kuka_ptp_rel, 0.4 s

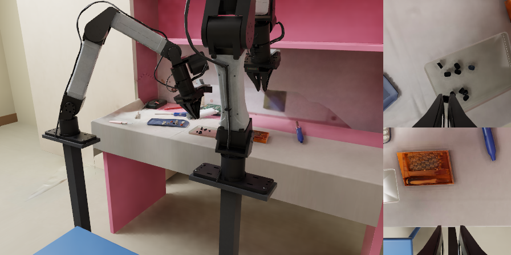R joints 6 69 71 -73 2 5, 247 -290 197, 32 -1 -95, 0 -100 1, 18. L joints -51 114 84 -41 0 -37, 284 -39 60, 21 -27 -94, -26 -94 21, 7. Camera -660 -584 373, 81 49 -31, 51 -86 0

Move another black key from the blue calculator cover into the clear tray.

R: GRIP(16.6)
L: PTP_REL {A1 -0.90, A2 0.67, A3 1.65, A4 2.43, A5 -0.13, A6 -1.84}
L: GRIP(19.2)
